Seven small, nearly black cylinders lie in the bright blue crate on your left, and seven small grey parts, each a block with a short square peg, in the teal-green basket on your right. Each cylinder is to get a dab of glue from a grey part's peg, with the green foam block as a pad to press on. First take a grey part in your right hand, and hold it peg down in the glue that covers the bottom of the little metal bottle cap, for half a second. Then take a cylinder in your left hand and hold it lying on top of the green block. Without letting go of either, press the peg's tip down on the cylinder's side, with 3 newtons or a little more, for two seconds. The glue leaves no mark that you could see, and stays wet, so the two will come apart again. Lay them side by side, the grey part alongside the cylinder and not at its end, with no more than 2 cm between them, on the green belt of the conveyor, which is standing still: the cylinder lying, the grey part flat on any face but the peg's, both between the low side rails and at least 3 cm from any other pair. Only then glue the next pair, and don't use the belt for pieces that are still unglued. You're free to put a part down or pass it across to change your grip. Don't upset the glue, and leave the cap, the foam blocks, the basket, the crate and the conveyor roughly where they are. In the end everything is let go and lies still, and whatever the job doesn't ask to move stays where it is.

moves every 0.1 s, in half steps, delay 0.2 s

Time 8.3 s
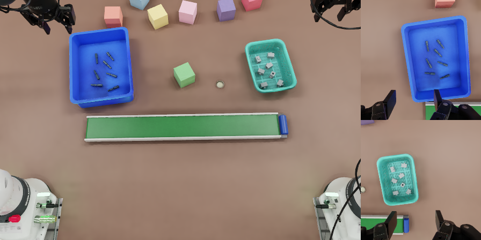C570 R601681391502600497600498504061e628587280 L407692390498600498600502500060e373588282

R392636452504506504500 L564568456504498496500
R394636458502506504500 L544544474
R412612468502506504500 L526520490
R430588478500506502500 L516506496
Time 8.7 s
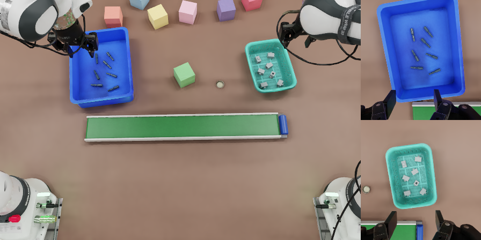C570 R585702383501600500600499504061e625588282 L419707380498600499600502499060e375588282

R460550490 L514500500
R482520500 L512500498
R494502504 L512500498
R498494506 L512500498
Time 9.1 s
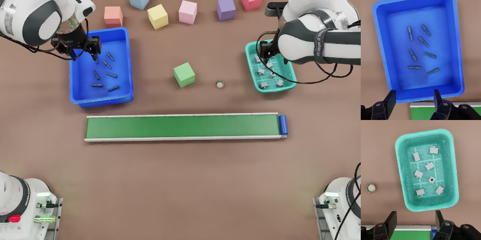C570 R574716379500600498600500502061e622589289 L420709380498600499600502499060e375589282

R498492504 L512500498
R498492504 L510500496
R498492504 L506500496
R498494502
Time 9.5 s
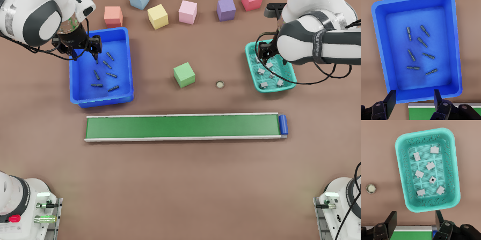C570 R574716379500600499600501501061e622589289 L421708380500600500600500501060e375589282

R500494500
hold
hold
hold
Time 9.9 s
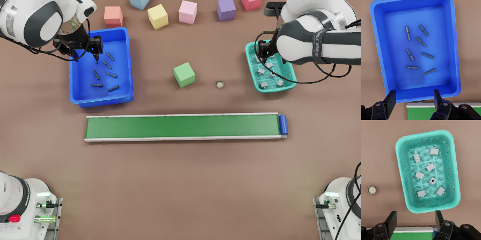C570 R574716380500600500600500501061e622589289 L422709379500600500600500501060e375589282

hold
hold
hold
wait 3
R502502496
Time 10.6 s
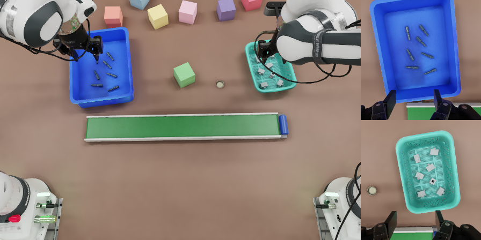C570 R574715380500600500600500501061e622589289 L422709379500600500600500501060e375589282

R502502496
R502502496
R502502496
R502502496
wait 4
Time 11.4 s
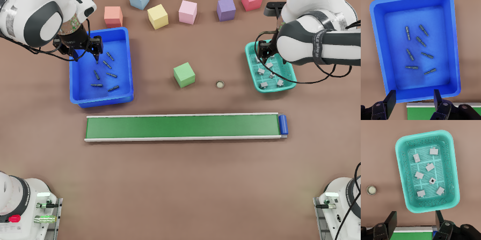C570 R574716380500600500600500501061e622589289 L422709379500600500600500501060e375589282

hold
R506512502496488498475 L496514506500494500462
R512524502492476494475 L492530512500490500462
R526556506480450488476 L482574528500476500464
R536586512470426484490 L474616544498464500479
R540614524458408484500 L466658560496452502494
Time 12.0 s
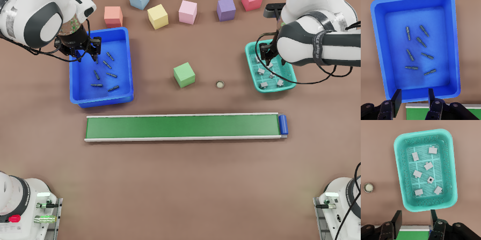C570 R576716379503600498600497507040e622590290 L421710380500600501600500504036e375589284

R542634536448400486500 L460684572496448502500
R540640542442404490500 L464684576496450504500
R536640544440408494500 L468672572496454504500
R526624540448426498500 L478636564496464504500
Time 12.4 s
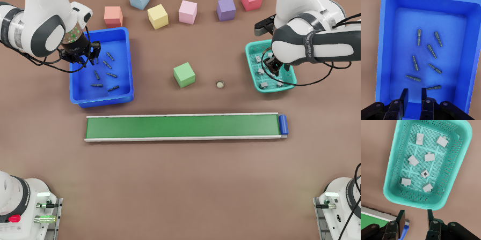C570 R585730377521596483583492556036e619595304 L416731386502600501595498532022e376593298

R518608534456440500500 L484606554498474504500
R510584526470462502500 L492576540498486504500
R504566518480476504500 L494558526500492504500
R500548514488486504500 L496542518
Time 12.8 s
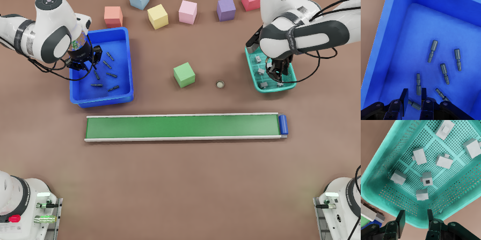C570 R589745380532590471560504580036e616604320 L412748392502600500588498548022e377599314

R500536510492492504500 L496534514
R498526510494494504500 L498528512500502506500
R498524510494494504500 L498524512500504506500
R498524510494494504500 L498524512500504506500
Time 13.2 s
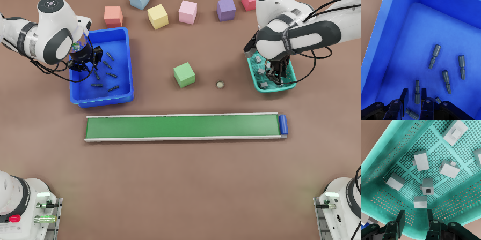C570 R590748381533590470558506581036e615607324 L412750393503600500586498550022e378601317

R498524510494494504500 L498524512500504506500
R498524510494494504500 L498524512500504506500
R498524510494496504500 L500522510
R498520508 L500516508
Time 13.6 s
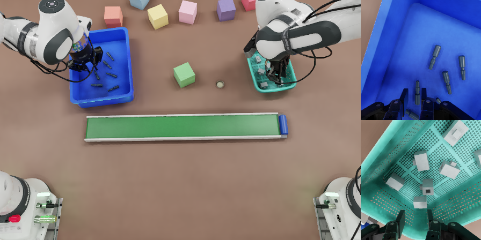C570 R590748381533590470557506582036e615608325 L412751393501600500587499550022e378602317

R498514506 L500510504
R498506502
L498496500
R500494498 L498494498
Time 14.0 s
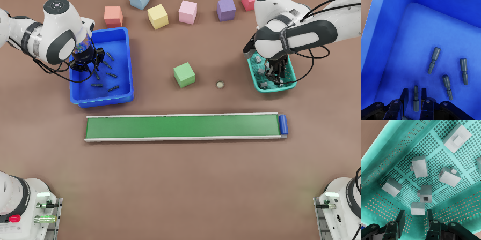C570 R590752382533589468555509583036e615610327 L412754395500600500587500548022e379604320

R500492496 L498494498
R500492496 L498494496
R500492494 L498494496
R500492494 L498494496
R500492494 L498494496
R500492494 L498494496
R500492494 L498494496
R500494494 L498494496
R500496494 L498494496
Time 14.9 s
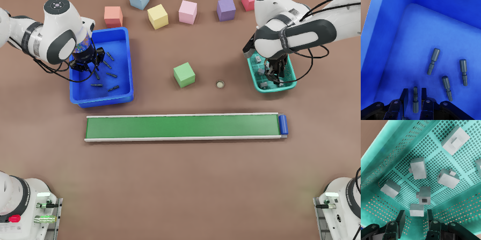C570 R590752383532589469555509583036e615611328 L412754395500600500587500548022e379604320

R500500494 L498496496
R500502494 L498496494
R500502494 L498498494
L498500496
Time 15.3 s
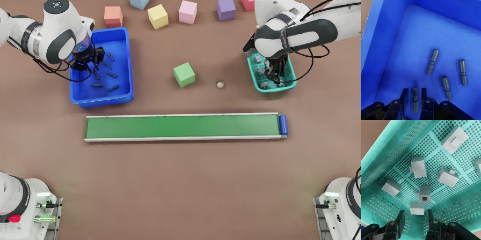C570 R590751382533589469555509583036e615610327 L412753395500600500587500548022e379603320

hold
hold
hold
R498502504
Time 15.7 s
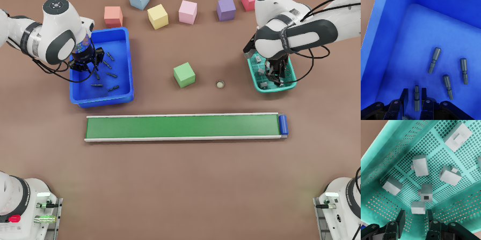C570 R590751382532589468556509583036e615610327 L412753394500600500587500548022e379603319

R498504504502504502500
R498508506502506502500
R498512508502508500500
R498518508502506500500
R498524508
R496528506
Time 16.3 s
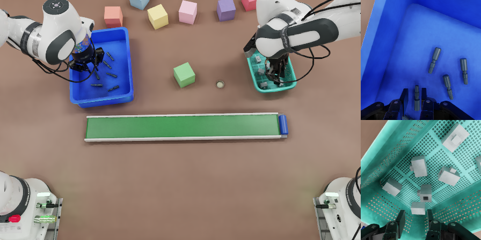C570 R590751382531590468557510582036e615610327 L412753394500600500587500548022e379603319

R498530504
R498530504
R498530504
R500530506
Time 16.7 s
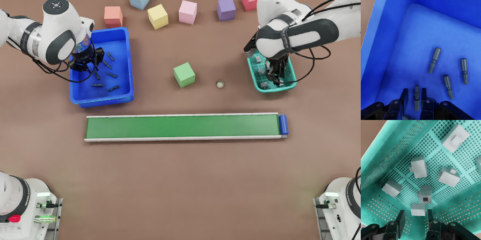C570 R590752382530590468557510582036e615610327 L412753394500600500587500548022e379603319

R500528506
R500526508500506498500
R500524508500506496500
R498522508
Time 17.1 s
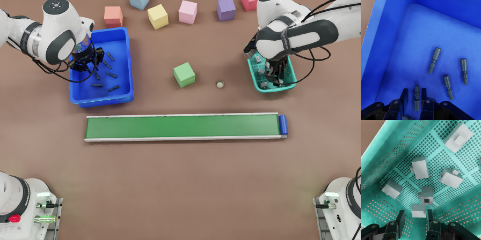C570 R590753381530590468557510582036e615610328 L412753394500600500587500548022e379603319

R498522508
R496520510
R496516512
R496508512
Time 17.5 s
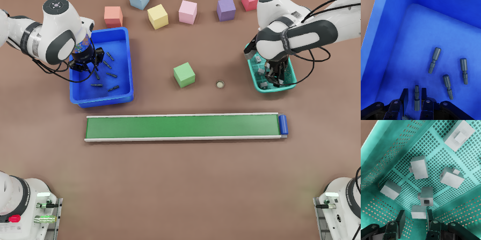C570 R590754381530590467558510581036e615611328 L412753394500600500587500548022e379603319

R498502510
R500498504
R502494500
R504496498
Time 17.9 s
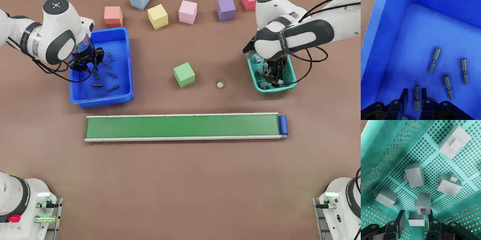C570 R589756383530590467560510580036e615613330 L412753394500600500587500548022e379603319

R506496498
R506496498
R506496498
R506496498
R504496498
R504496500
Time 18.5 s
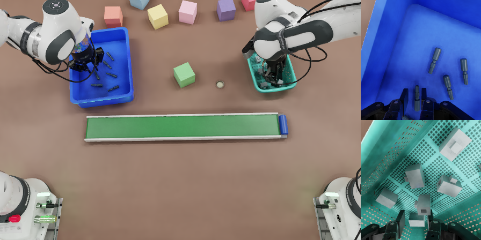C570 R589756383530589467559509580036e614613330 L412753394500600500587500549022e379603319

R502496500
R502496500
R500496498
R500496498
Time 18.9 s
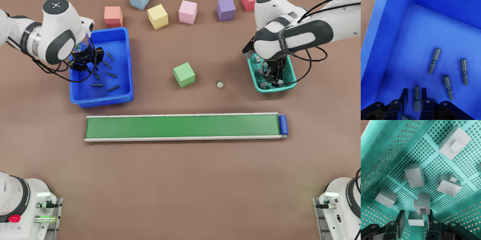C570 R589756383531589467559509580036e614613330 L412753395500600500587500549022e379603319

R500496498
R500496498
R500496498
R500496498
R502496498500498502500 L502502500
R502498496500496502500 L502504502500498500500
R502500494500494502500 L504508502498496500500
R504502492500492502500 L504512504
R502504492500492502500 L504516504498494500500
R500504494500492502500 L504518504
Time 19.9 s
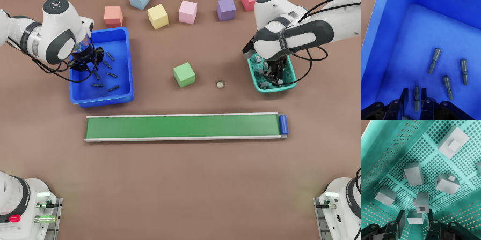C570 R590755383531589468558509581036e614613330 L412753395500600500587500549022e379603320

R498504498500494504465 L502518502
R498502500500496504465 L502516502
R498502500500496504466 L502512500
R498502500500496504477 L500510502
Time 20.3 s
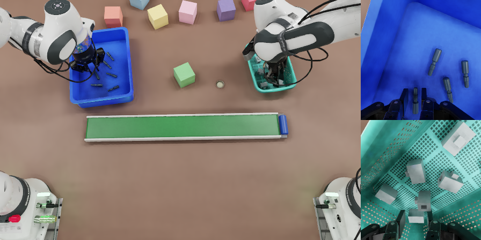C570 R590755382533589468557508582029e614612330 L412755395500600499586501550022e379604321

R498500500500496504477 L500508502
R500496500500498502477 L500506504
R500484500 L502506504
R500474500 L502504504
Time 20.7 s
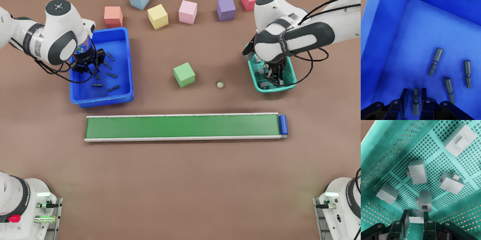C570 R590755382532589469556509583024e615612329 L412756394500600498586501550022e379605322

R498446500 L502504504
R498422496500502500490 L500504504
R484396492512510498490 L500504504
R468380490524520496490 L500504504
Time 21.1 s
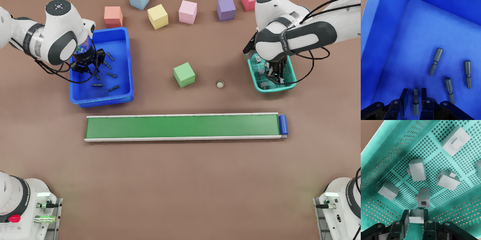C570 R590751383533590471555507583024e615609326 L412756394500600498586501551022e379605322

R444392484546536494490 L502502504
R426410478562546492490
R416446476572552492490
R416472478578552492490
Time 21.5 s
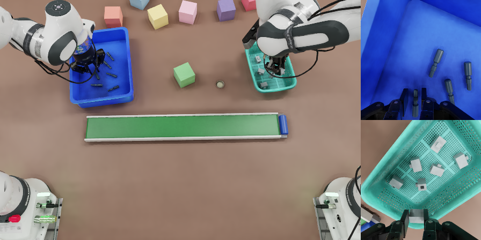C570 R583735384532594485564491576024e615601315 L412757395500600499586500551022e379605322

R422492484576552496490
R426500492574552502490
R428500500572550508490
R430498506570548512490
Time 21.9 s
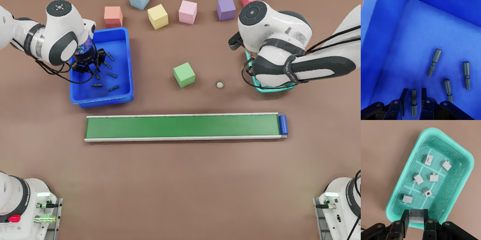C570 R571731381535593512577464554024e612596305 L413757395500600499586500551022e380605322

R430496508570546516490
R426496510572546518490
R422498510574544524490
R420502510574544526490
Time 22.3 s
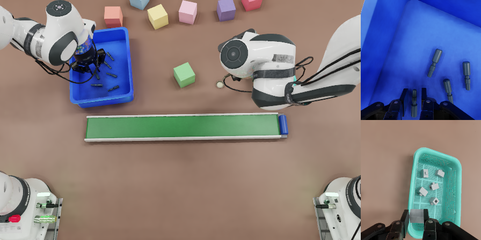C570 R559730380535584541588456516023e608596301 L413757395500600499586501551022e380605322

R416510512576544530490
R410516516578544534490
R404534522580538536490
R402554524578534536490
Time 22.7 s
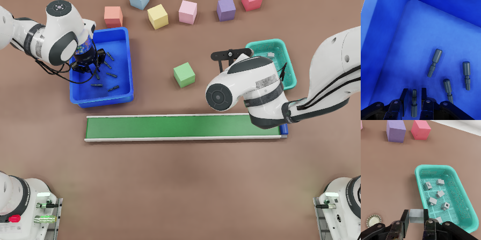C570 R549729378534569564594470483023e600599300 L413757395500600499586501551022e380605322

R416582524564528530490
R432602526550522522490
R454602528532516514490
R470592530520510508490
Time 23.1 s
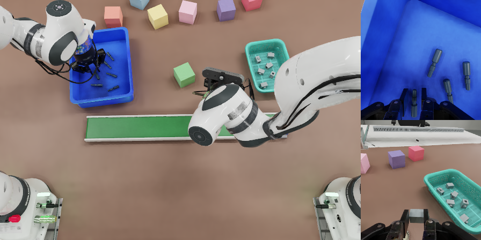C570 R538736377533550580594493465023e587607303 L412757395500600499586501551022e380605322

R482570528514508506490
R488550524512506504490
R490532520510506504490
R490524516510504502490
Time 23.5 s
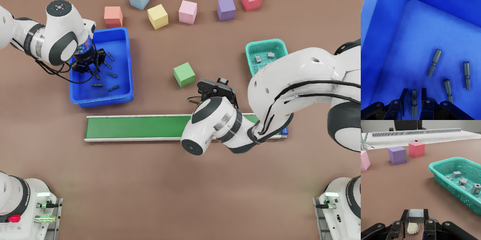C570 R536748378534547582593497463023e579617306 L412757395500600499586501551022e380605322

R490516514510504502490
R490514514510504502490
R490512514510504502490
R490512514510504502490
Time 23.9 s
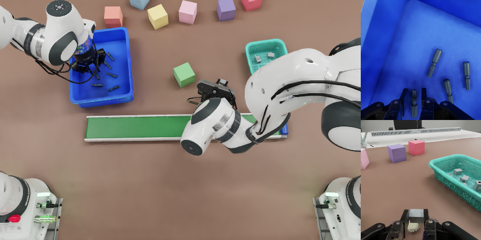C570 R536749378534546582593497463023e577619307 L412757395500600499586501551022e380605322

R492512516510504502490
R492512516510506502490
R492514514508504502490
R492514508
R496508504
hold
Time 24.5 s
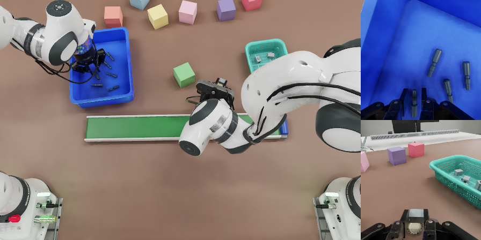C570 R535750380535544583592500461023e576621308 L412757395500600499586501551022e380605322

R502494500
R502492500
R502492498
R504492498
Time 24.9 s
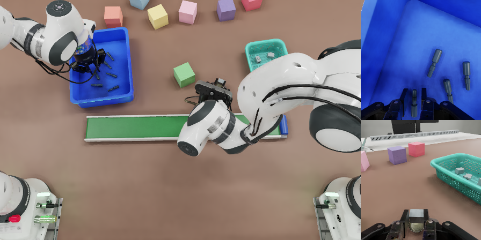C570 R534751380536543583592500461023e574622308 L412757395500600499586501551022e380605322

R504494498
R504494498
R504494498
R504494498
R504494498
R504496498
R504498498
R504500498
hold
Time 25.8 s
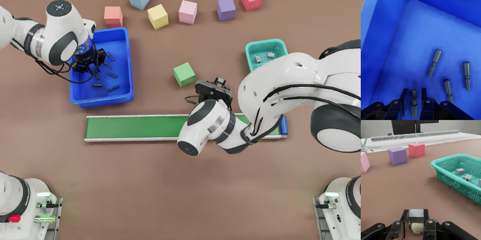C570 R534750380535543583592500461023e575622308 L412757395500600499586501551022e380605322

hold
hold
hold
hold
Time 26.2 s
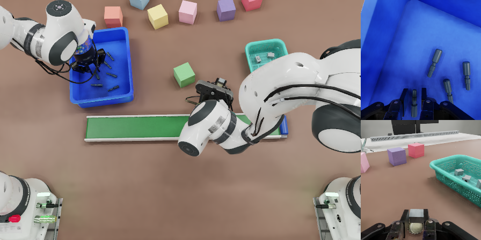C570 R535750380535543583592500461023e575622308 L412757395500600499586501551022e379605322

hold
R498504500
R496506502
R496508502
R496508502
R496508502
R496508504
R496508504
R496508504
R496508504
R496508504
R496506502
R496506502
R498506502
R498506502
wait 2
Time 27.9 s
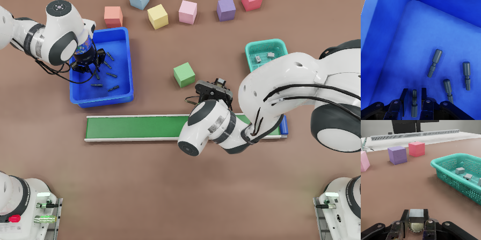C570 R534751380535543583592500461023e575622308 L412757395500600499586501551022e379605322

hold
R500496500
R502496500
R502496500
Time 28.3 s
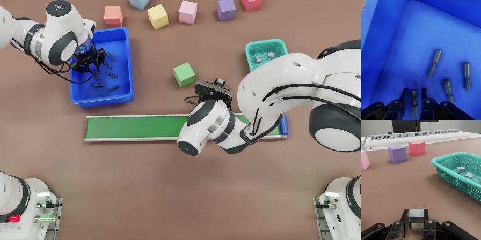C570 R534752380535543583592500461023e574623308 L412757395500600499586501551022e379605322

R502496500
R502496498
R502496498
R502496498
R502496498
R502496498
R502496498
R502496498
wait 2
R500498498
R502500498
R502502498
R502506498
R502508496
R502510496
R502514498
R500516498
R500518498
R500520498
R500520498
R498520498
R498516500
R496516500
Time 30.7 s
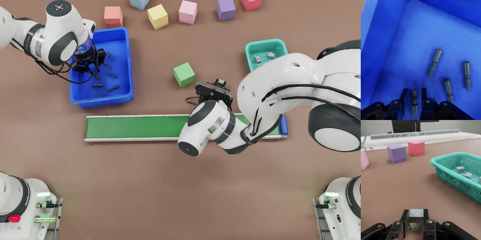C570 R535753380536543583592499461023e574623308 L412757395500600499586501551022e379605322

R496514500
R496514500
R496514500
R496510500
R494508502
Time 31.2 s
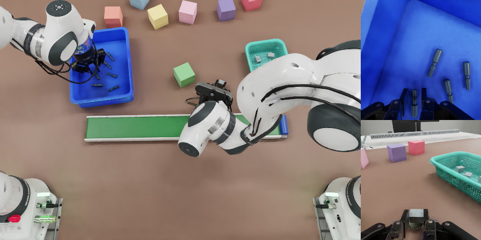C570 R535754380535543583592499461023e574624308 L412757395500600499586501551022e379605322

R494506500
R496506500
R498506498
R500506498
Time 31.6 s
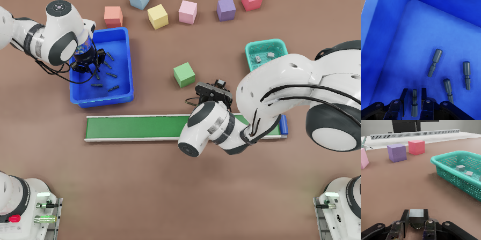C570 R534754380535543583592500461023e573624309 L412757395500600499586501551022e379605322

R500506498
R500506498
R500506498 L500502500500500500478
R500506498 L500502500500500500478
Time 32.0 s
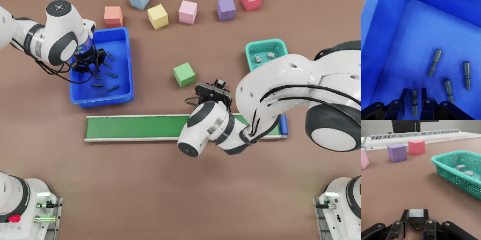C570 R534754380535543583592500461023e573624309 L412757395500600499586501551022e379605322

R500506498 L500502500500500500480
R500506498 L500500500500500500492
R500506498 L500500500500500500492
R500506498 L500500500500500500492
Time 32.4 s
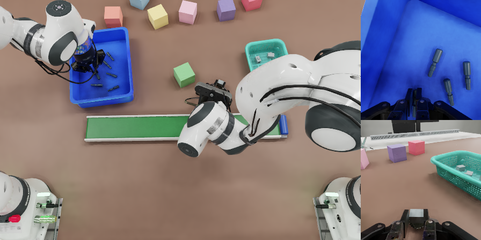C570 R534754380535543583592500461023e573624309 L412757395500600499586501551008e379605322

R500506498
R500506498
R500506498
R500506498
R500504498
R500502498
R500490498
R500478498 L500498500
R500464500 L500490500
R502450500 L500480500
R502442500 L500456500
R504436498 L500434498
R504430494496500500490 L518408496500502500492
R504426490494498498490 L536388494500506498492
R492424480492492496490 L582396488500512498492
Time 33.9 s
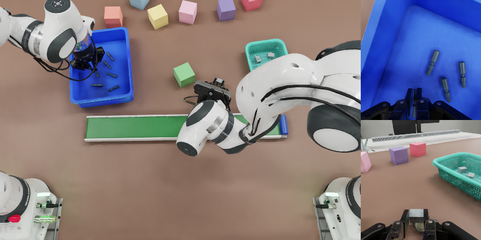C570 R533751381535542584592502461023e574623308 L413752396499600500586501551008e379603319

R482422470492486496490 L624412486500518498492
R466422460490480496490 L664446487500524498492
R456422454492474496490 L692476491498526498492
R448422452494470494490 L702498495498528498492
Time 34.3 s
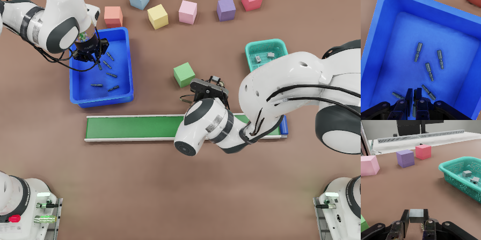C570 R528746379531544584594503465023e576620306 L423737395498600502590501544008e380598311

R444422454496468494490 L704512503498530500492
R442422456498466494490 L704524511498530500492
R442422458500466494490 L704530515498530500492
R446424460502466494490 L704532517498530500492
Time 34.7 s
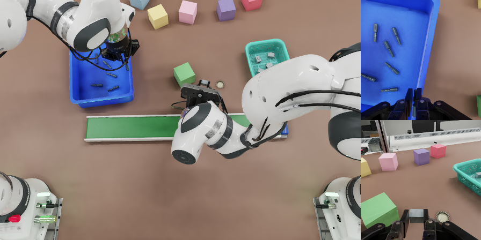C570 R517740373519546586597502477023e578615303 L450731391499600504595500530008e387600311

R448424462504468494490 L702530517500530502492
R458430466504472494490 L686532517500526502492
R466434470504474494490 L672534517500524502492
R480442480504480494490 L632544516498516502492
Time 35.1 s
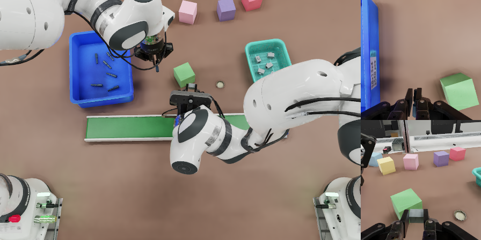C570 R505734367506546589600503492023e579613299 L478731390500600505599499514008e397608318

R492446486504484494490 L600554516498512502492
R504454494504490494490 L562562516498508500492
R510458496502492494490 L536564514
R514468504502494494490 L522560512
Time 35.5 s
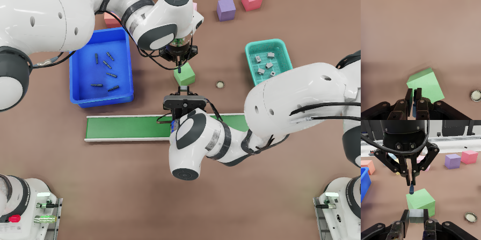C570 R499731363499545589600503500023e579612298 L496734390500600506600500505008e407617322

R514474508502494494490 L518552510
R516484516502494494490 L520546512
R516494522502496494490 L520542512
R516500522500496494490 L520540512
